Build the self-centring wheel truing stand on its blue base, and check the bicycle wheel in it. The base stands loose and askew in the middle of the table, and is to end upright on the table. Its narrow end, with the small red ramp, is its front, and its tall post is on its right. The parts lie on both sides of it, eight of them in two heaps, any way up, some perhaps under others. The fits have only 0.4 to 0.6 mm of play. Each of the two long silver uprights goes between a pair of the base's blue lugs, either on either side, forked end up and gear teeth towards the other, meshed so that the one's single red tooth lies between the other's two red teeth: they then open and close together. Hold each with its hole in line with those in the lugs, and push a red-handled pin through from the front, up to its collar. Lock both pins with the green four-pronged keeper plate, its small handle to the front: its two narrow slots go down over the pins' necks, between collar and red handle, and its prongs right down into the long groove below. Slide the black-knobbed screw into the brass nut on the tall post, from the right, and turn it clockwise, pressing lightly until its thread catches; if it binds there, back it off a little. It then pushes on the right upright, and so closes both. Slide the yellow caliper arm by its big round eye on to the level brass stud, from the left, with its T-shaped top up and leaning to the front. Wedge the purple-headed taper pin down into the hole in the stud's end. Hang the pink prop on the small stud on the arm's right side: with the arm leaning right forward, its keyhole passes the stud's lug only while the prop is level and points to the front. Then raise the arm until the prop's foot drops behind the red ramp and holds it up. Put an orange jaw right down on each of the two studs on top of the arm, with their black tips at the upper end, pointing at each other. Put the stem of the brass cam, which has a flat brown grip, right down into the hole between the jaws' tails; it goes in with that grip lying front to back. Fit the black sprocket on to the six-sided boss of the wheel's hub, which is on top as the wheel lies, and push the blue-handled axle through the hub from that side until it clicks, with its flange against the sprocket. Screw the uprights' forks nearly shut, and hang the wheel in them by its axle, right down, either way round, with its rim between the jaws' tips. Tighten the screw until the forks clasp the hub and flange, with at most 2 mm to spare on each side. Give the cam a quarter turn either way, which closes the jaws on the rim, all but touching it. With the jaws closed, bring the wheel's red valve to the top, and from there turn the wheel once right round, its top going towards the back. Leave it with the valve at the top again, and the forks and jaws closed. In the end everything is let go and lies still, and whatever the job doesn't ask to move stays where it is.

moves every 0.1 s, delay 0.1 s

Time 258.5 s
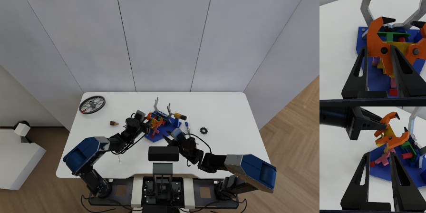C555 R503691341436526572575500567027 L481707371547542578586496450031

L500503498
hold
hold
hold
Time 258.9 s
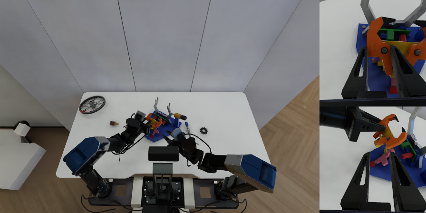C555 R503691341436526572575500567027 L481707371547543577587496450031

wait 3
L500499501
L500499501500500500514
L500500500500500500509
L499500500500500500507
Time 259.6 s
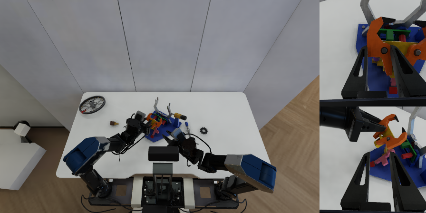C555 R503691341436526572575500567027 L481707371546543578587496450039

hold
hold
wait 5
L497497495
L494492489
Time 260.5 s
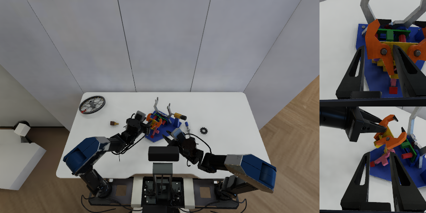C555 R503691341436526572575500567027 L481708371546543577587496450039

L493492487
L495490489
L496494491
L496496492
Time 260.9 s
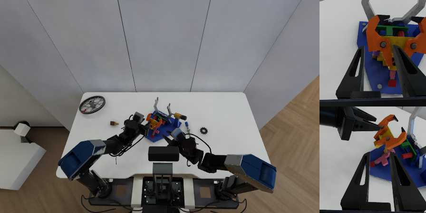C555 R503691341436526572575500567027 L478705367546543577587496450039

L496496492
L496495492
L497496493
L498497496
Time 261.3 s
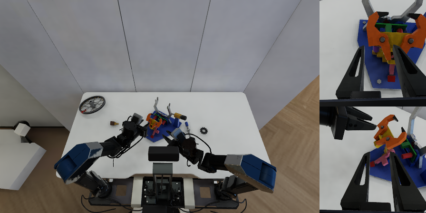C555 R503691341436526572575500567027 L477704365546543578587496450039

L500499498
hold
hold
L489505500501503507540
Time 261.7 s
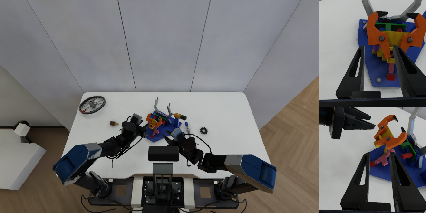C555 R503691341436526572575500567027 L477704364546543577587496450039

L477510502501505514540
L469512504500505517540
L468510505500504517526
L469509505501505517514
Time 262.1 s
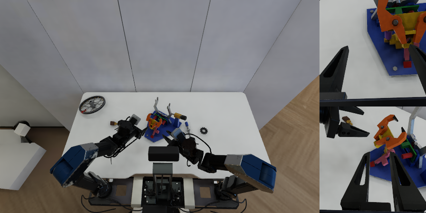C555 R503691341436526572575500567027 L468709365542553574580516443091

L469509505501505516505
L469509505501504516500
L468510504500504516500
L469511504500505517500
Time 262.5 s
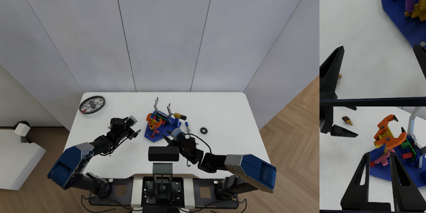C555 R503691341436526572575500567027 L456713366535561571569535436095

L469512505500505517500
L470512505500505516500
L469513504499504516500
L468513504499504517500
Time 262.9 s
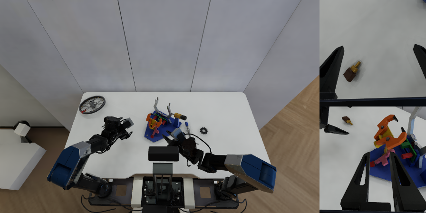C555 R503691341436526572575500567027 L446716367527567569554549432095

L468513504500505517500
L469512504500505517500
L469513504500504517500
L471513503499504516500
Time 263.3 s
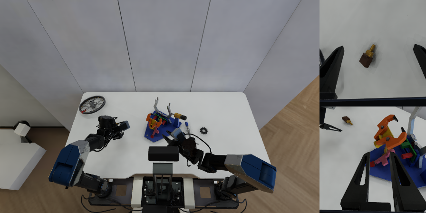C555 R503691341436526572575500567027 L434721369515571568531562428095

L475512502499503513500
L479510502499502510500
L487507501499501506500
L489505501500500505500
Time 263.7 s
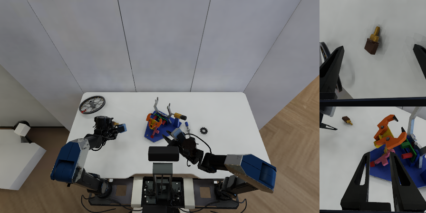C555 R503691341436526572575500567027 L427724369508573568519565427095

L489505501500501506500
L489506500500501505500
L490505501499501505500
L491505501499501505500
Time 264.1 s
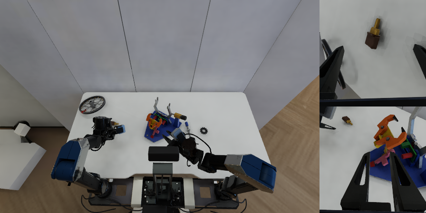C555 R503691341436526572575500567027 L424725370504573568512567427095

L491504501500501504500
L490504501500501504500
L493503500
L496503500
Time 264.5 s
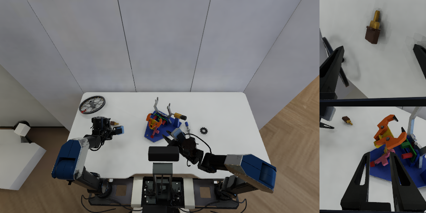C555 R503691341436526572575500567027 L421726370502573568507568427095

L498502500
L498501500
hold
hold
hold
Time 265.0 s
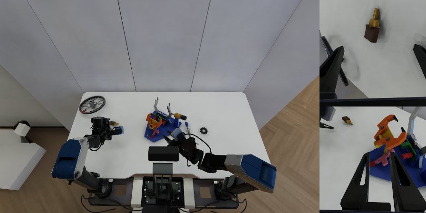C555 R503691341436526572575500567027 L421726370501573568508568427095

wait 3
L500500503495500495500
L499500506490500489500
L496499510488499486500
L494500511487498486500
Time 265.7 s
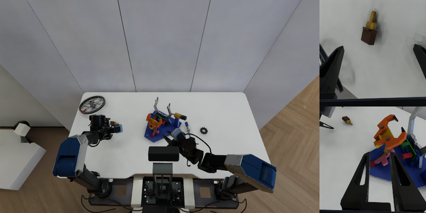C555 R503691341436526572575500567027 L421727371511580559514557419095

L493501510487498486500
L494501510487499487500
L494502510487499487500
L495502510487499486500
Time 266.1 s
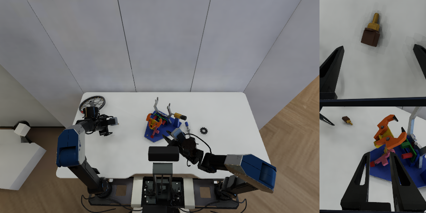C555 R503691341436526572575500567027 L419726374526586544524539411095

L494502510486499486500
L494503510486499486500
L495503510486499486500
L495504510486499486500
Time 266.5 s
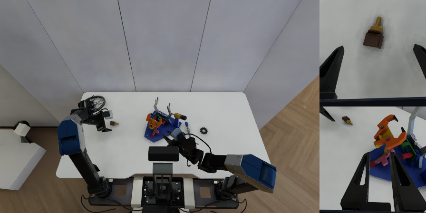C555 R503691341436526572575500567027 L418726377543586529530516406095

L496504507492500492500
L496505507492500493500
L498502505490500490500
L497501508492499491500
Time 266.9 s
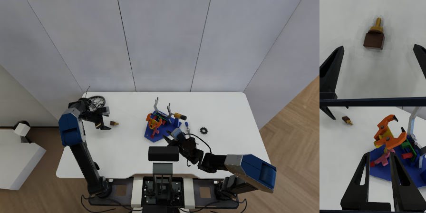C555 R503691341436526572575500567027 L417726379554582518531501405095

L496504507491499491500
L497503506490500489500
L497503507492500491500
L497505505495499496500
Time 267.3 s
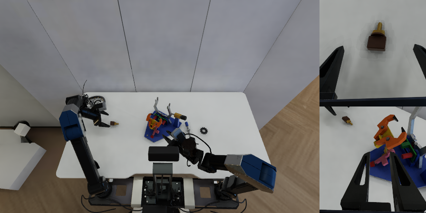C555 R503691341436526572575500567027 L416725381563577510530488406095

L500503502
hold
hold
hold
